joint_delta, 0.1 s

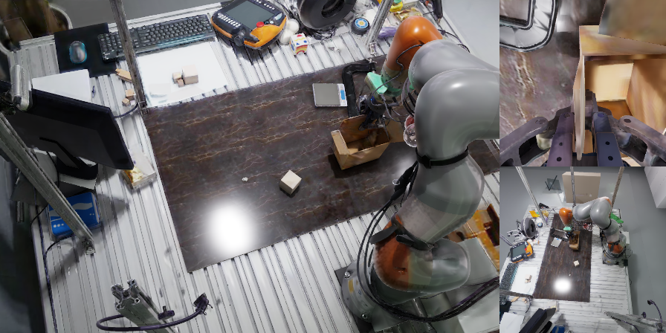R joints -23 36 0 -87 8 64 65, 503 -164 111, -6 16 -98, -100 0 6, 3. Camera -88 536 1349, 40 -20 -89, -32 -94 7

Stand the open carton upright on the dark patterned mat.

R499504501498501495498497
